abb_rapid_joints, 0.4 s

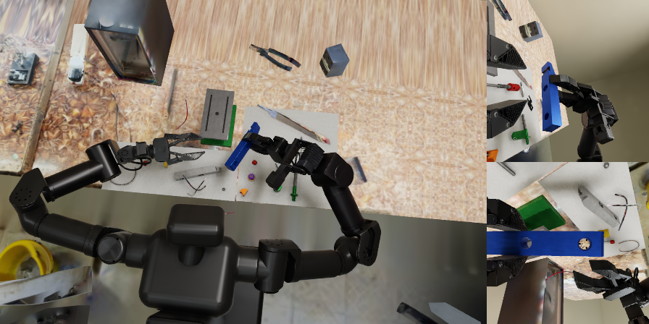R joints -29 -63 11 -122 -2 -24 61, 412 -111 209, 34 79 -51, 27 44 85, 32. L joints 76 99 58 -130 61 -22 -20, 375 47 209, 26 -97 -4, -94 -24 -24, 43. Camera -20 -146 1445, 28 3 -96, 13 -99 0
T_ROB_R: MoveAbsJ [-28.9,-62.9,10.9,-122.5,-1.8,-23.7,60.8], vmax, fine, tool0;
T_ROB_R: g_MoveTo 31.9;
T_ROB_L: MoveAbsJ [75.8,98.7,58.1,-129.7,61.2,-22.3,-19.8], vmax, fine, tool0;
T_ROB_L: g_MoveTo 43.1;

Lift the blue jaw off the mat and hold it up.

T_ROB_R: MoveAbsJ [-40.5,-58.1,16.7,-121.5,6.6,-31.4,66.1], vmax, fine, tool0;
T_ROB_R: g_MoveTo 0.0;
T_ROB_L: MoveAbsJ [70.3,90.3,60.7,-138.7,77.9,-4.3,-20.1], vmax, fine, tool0;
T_ROB_L: g_MoveTo 43.8;
